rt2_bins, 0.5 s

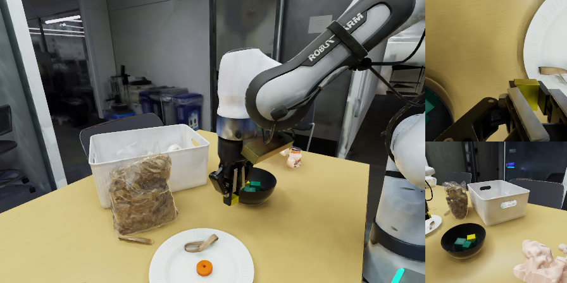R 368 118 117, 1 1 -100, 32 95 1, 26. Camera 180 581 451, 43 -83 -35, -89 -46 0

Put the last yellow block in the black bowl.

0 141 32 124 129 129 85 254
